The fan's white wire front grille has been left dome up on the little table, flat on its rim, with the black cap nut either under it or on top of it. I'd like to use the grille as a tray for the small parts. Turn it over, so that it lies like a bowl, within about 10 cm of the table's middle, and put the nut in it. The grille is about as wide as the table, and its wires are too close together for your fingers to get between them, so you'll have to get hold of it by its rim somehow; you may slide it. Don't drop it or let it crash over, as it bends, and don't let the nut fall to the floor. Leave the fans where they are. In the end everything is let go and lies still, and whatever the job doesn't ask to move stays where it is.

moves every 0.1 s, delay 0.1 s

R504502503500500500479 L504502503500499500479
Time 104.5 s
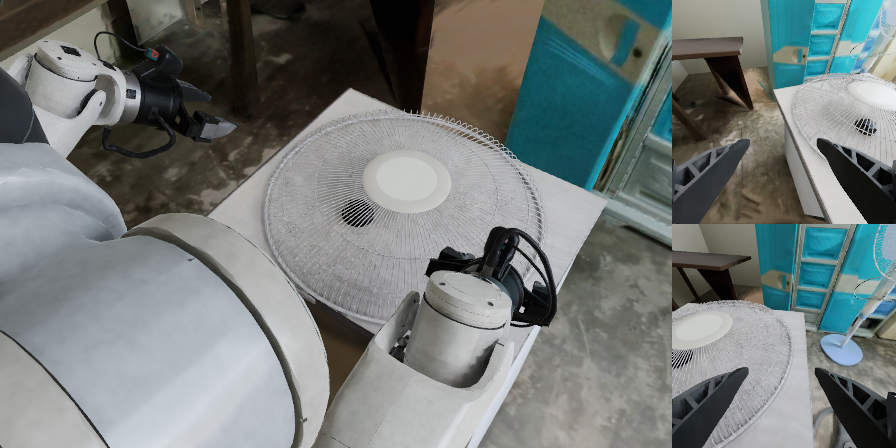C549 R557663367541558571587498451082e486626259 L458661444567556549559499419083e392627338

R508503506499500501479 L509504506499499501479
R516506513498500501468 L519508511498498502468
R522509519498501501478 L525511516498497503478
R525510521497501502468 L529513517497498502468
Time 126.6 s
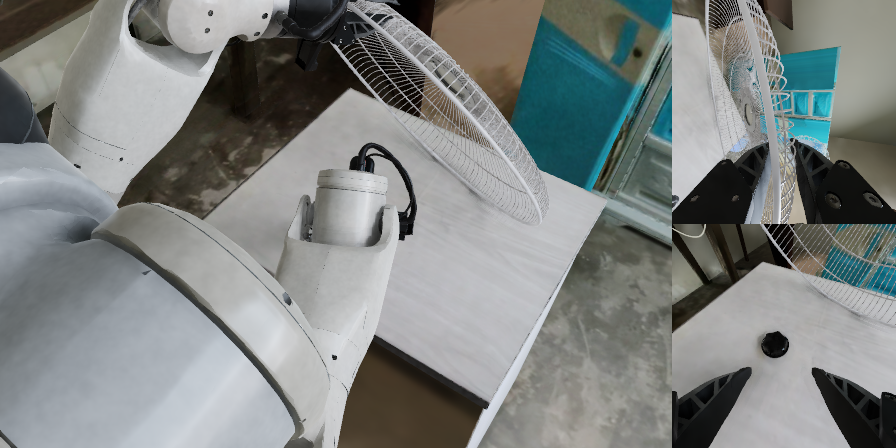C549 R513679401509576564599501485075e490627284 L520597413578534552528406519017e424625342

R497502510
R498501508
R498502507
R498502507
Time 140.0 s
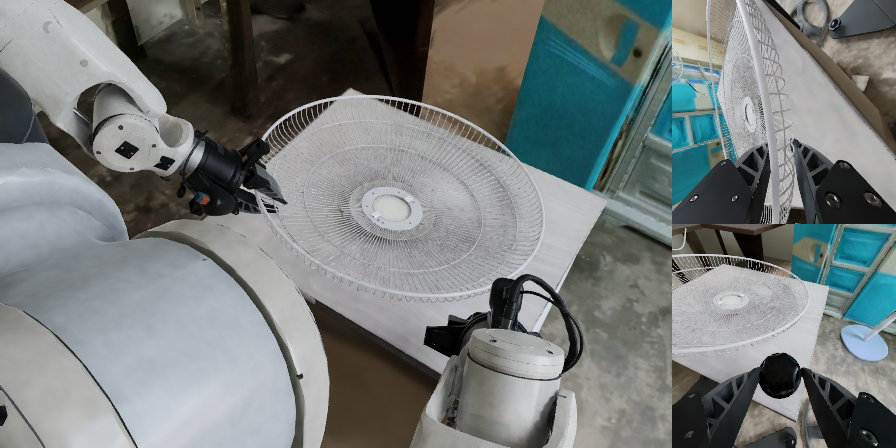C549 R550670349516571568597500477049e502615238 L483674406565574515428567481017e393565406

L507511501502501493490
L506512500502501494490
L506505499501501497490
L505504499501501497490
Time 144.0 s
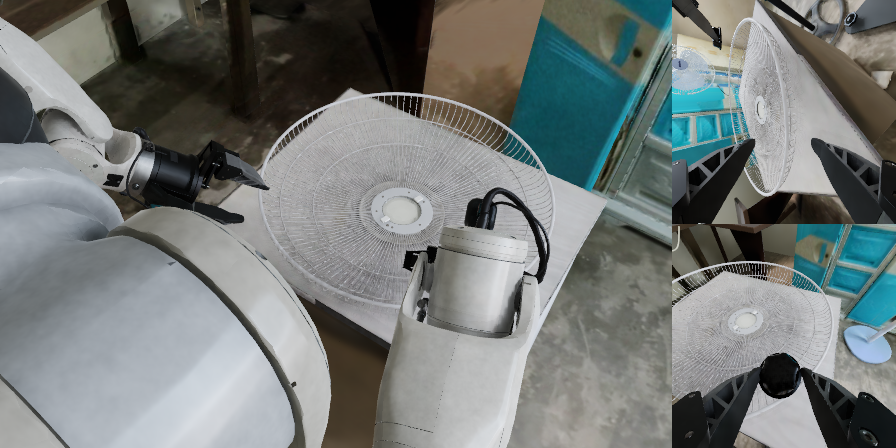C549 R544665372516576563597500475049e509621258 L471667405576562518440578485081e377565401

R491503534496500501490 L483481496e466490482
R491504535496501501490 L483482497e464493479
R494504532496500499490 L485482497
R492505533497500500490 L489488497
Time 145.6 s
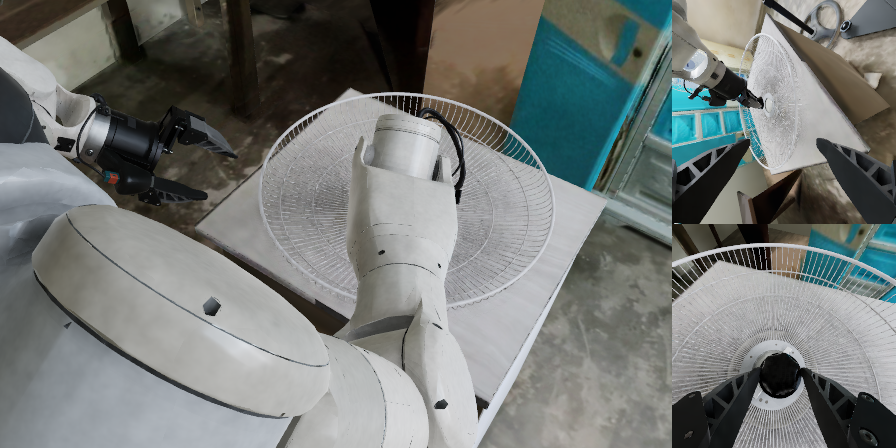C549 R532682415515582555596500473049e515614303 L463655404576563518439578485082e358560390

R500506505e504494507
R500507506e504494508
R502508504
R499505503
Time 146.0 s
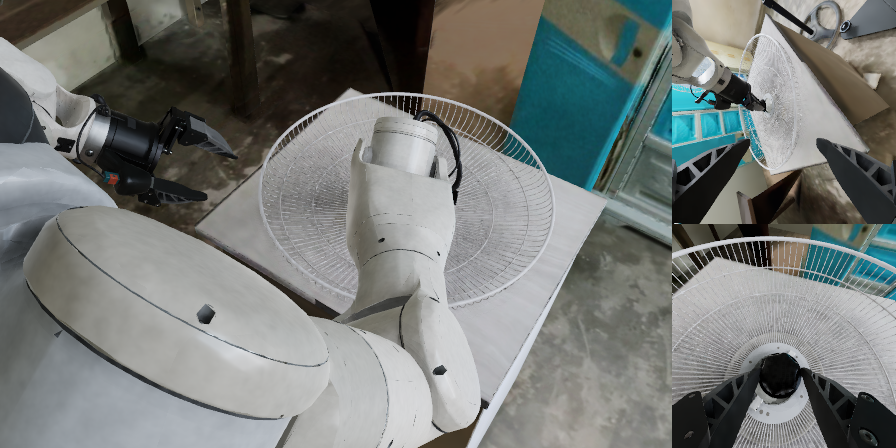C549 R533685417516582555596500473049e515612306 L463655404576563518439578485082e358560390

R498504503
R500505504
R499505504
R500504503
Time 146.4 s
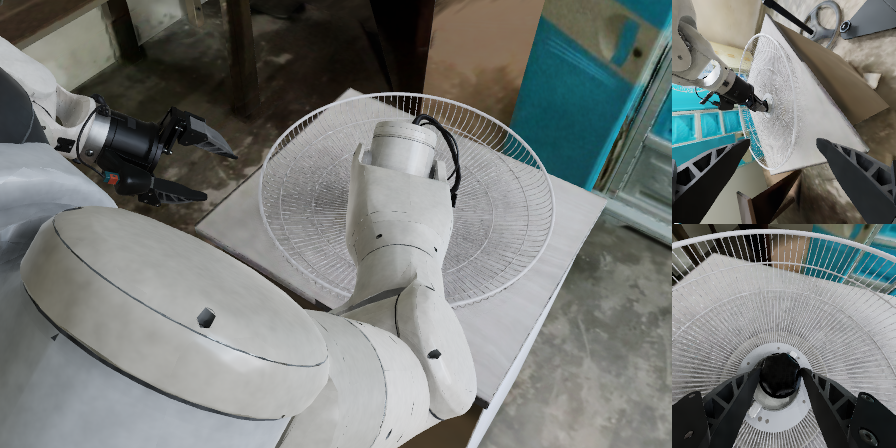C549 R533687418516582555596500473049e515612308 L463655404576563518439578485082e358560390

R499503503
R499502501
R498502500
R498501499
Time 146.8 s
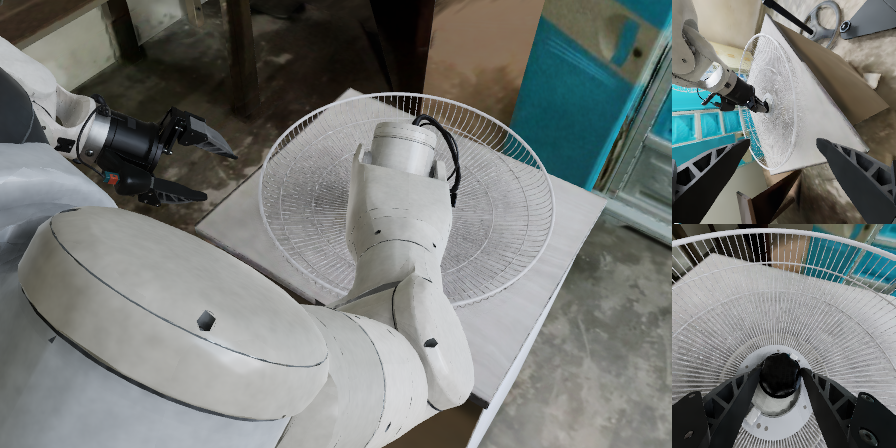C549 R533688418516582555596500473049e514611309 L463655404576563518439578485082e358560390

R498501499
R498501499
R499501499
R499501499
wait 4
R499501500500500500519
R499501500500500500519
R500501500500500500516
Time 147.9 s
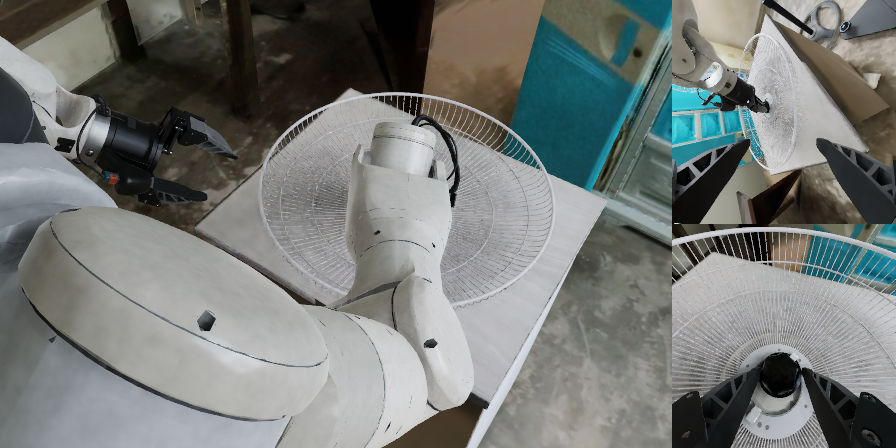C549 R533688418516582555596500473065e514611309 L463655404576563518439578485082e358560390

hold
hold
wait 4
R500496498
R499492495
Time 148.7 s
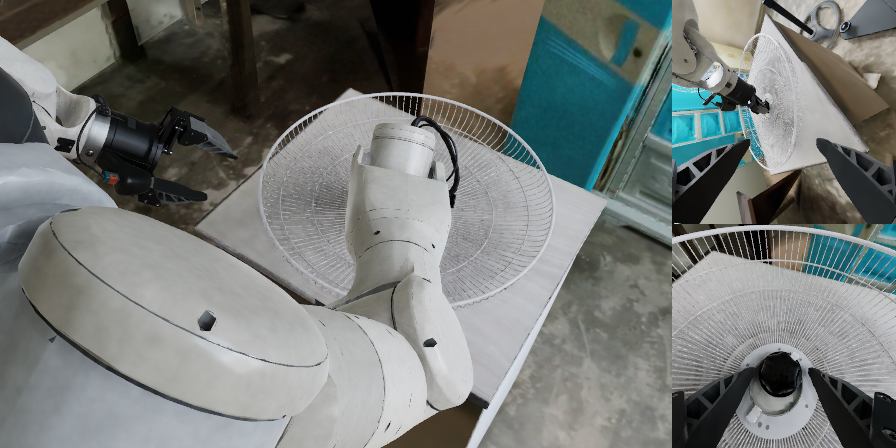C549 R532688418516582555596500473067e514612308 L463655404576563518439578485082e358560390

R498485491
R497479487
R495470484501500500505
R494464482501500501505
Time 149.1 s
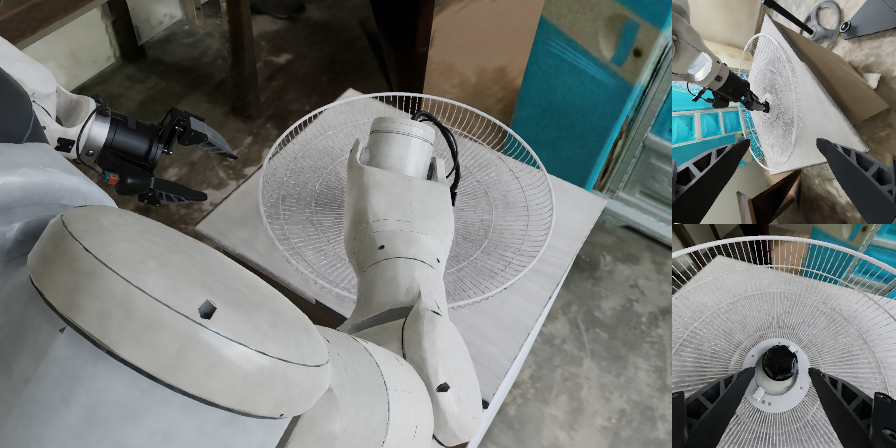C549 R531680412516583554596499473069e516614301 L463655404576563518439578485082e358560390

R493458481501500501508
R494455479501500500506e508504477
R494452479502500500508e524493478
R495450479501499499505
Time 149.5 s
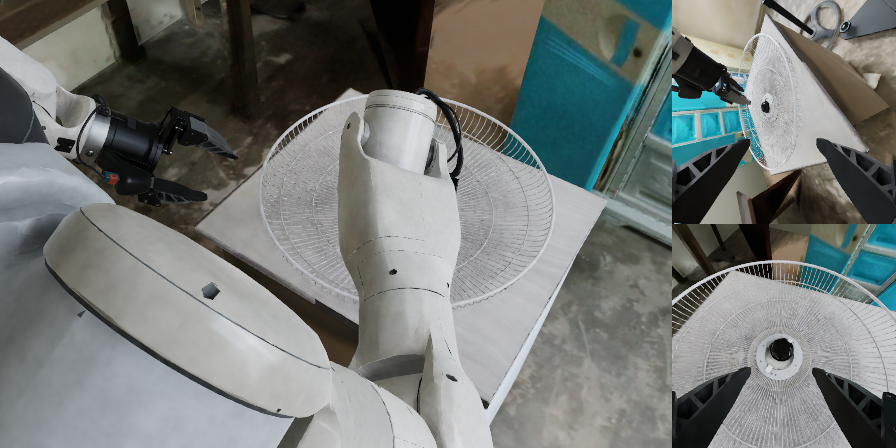C549 R528663403515583554596501472079e520615292 L463655404576563518439578485082e358560390

R495453483
R495458486
R498471489
R499480494
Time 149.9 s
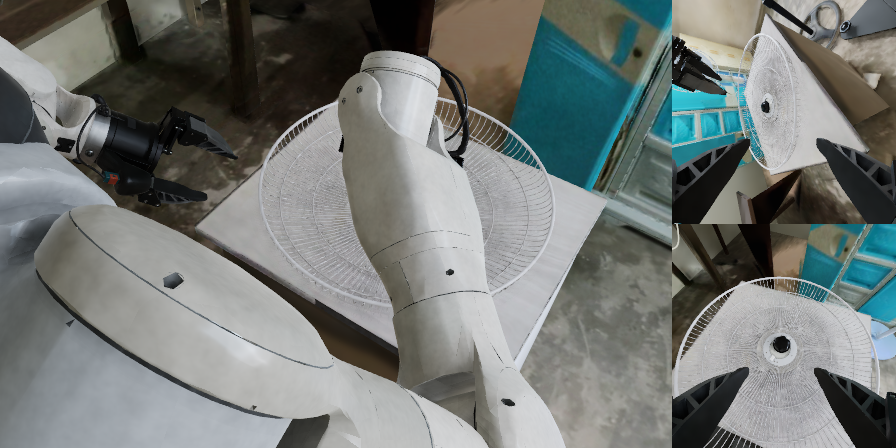C549 R526648396515583554596500473081e529611287 L463655404576563518439578485082e358560390

R499490497
R500495499e507494498
R501498500e507495499
R502497500
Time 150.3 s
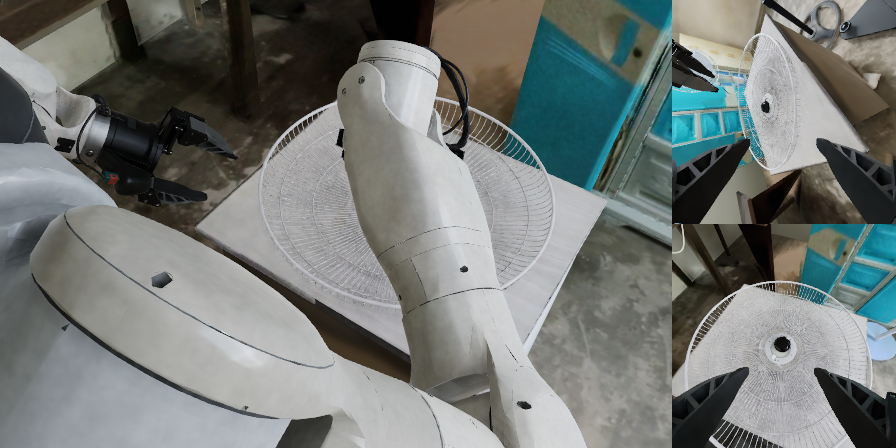C549 R526646395515583554596500474081e531609287 L463655404576563518439578485082e358560390

R500498500
R501498500
hold
hold
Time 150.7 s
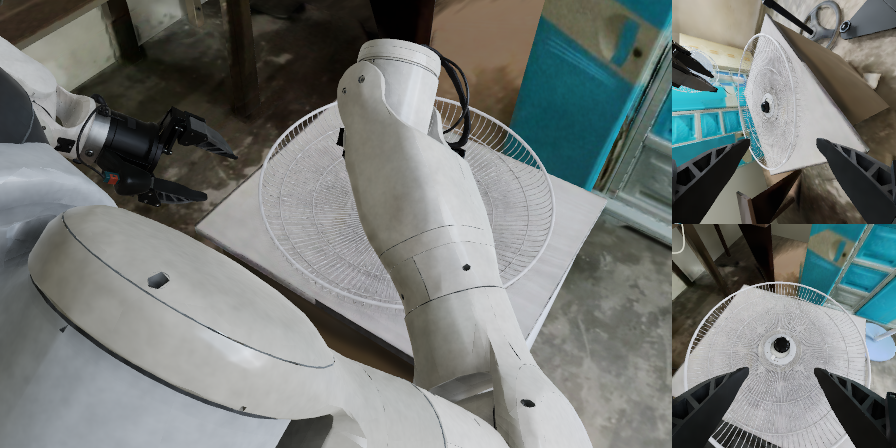C549 R526646395515582554596500474081e531609287 L463655404576563518439578485082e358560390

hold
hold
hold
hold
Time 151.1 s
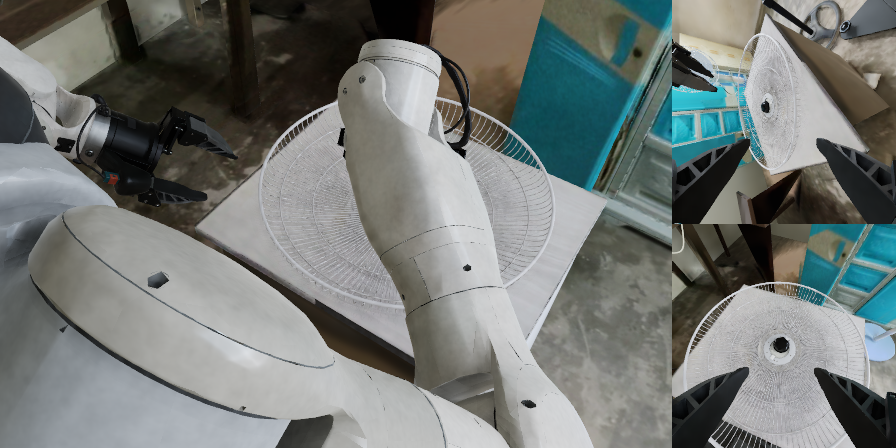C549 R526646395515582555596500474081e531609286 L463655404576563518439578485082e358560390

hold
hold
hold
hold
